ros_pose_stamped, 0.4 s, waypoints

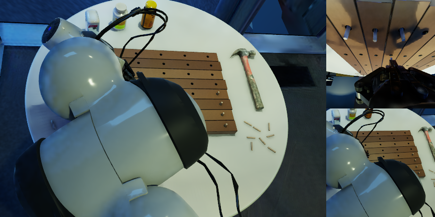R 624 65 56, 6 -70 -71, 100 9 0, 4. Camera 105 192 850, 48 -22 -85, -6 -98 21
pose: {position: {x: 0.6237, y: 0.0651, z: 0.0558}, orientation: {x: 0.625, y: 0.681, z: -0.258, w: 0.280}}
gripper: {position: 0.0040}

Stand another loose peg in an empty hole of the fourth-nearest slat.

pose: {position: {x: 0.6238, y: 0.0643, z: 0.0493}, orientation: {x: 0.626, y: 0.680, z: -0.257, w: 0.281}}
gripper: {position: 0.0000}
